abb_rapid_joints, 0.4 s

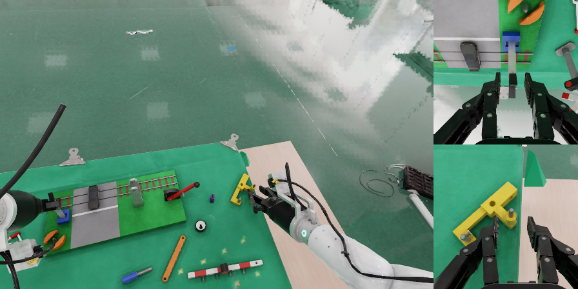R joints 60 -45 -82 61 -46 15 35, 571 -330 32, 77 8 -64, 9 -100 -2, 37. L joints -90 63 79 -71 133 63 37, 589 226 117, 47 2 -88, -5 100 0, 31. Camera 231 -48 742, 59 -23 -77, -24 -97 9
T_ROB_R: MoveAbsJ [59.7,-45.3,-82.0,60.5,-46.4,14.7,34.8], vmax, fine, tool0;
T_ROB_R: g_MoveTo 37.4;
T_ROB_L: MoveAbsJ [-90.2,62.8,78.7,-71.2,133.1,63.2,36.5], vmax, fine, tool0;
T_ROB_L: g_MoveTo 31.2;

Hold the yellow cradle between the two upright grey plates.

T_ROB_R: MoveAbsJ [59.0,-47.3,-79.5,57.1,-49.3,12.5,36.0], vmax, fine, tool0;
T_ROB_R: g_MoveTo 37.1;
T_ROB_L: g_MoveTo 32.3;
